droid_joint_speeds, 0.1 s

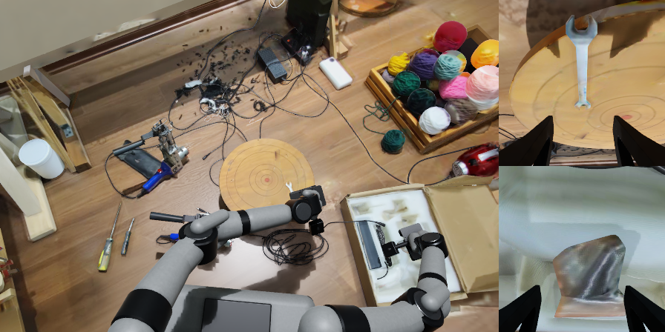R joints -32 58 -42 -50 -51 -26 -39, 374 -584 115, 9 -27 -96, 95 33 0, 59. L joints -53 -16 -77 -57 -57 7 -76, 483 -186 217, 39 15 -91, -36 93 0, 44. Camera 61 -25 1324, 43 1 -90, 6 -100 1

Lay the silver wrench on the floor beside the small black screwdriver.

[-0.15, 0.27, -0.30, -0.35, 0.34, 0.09, -0.09, 0.33, 0.33, -0.50, 0.35, 1.12, -0.42, -0.36, 0.35, 0.51]
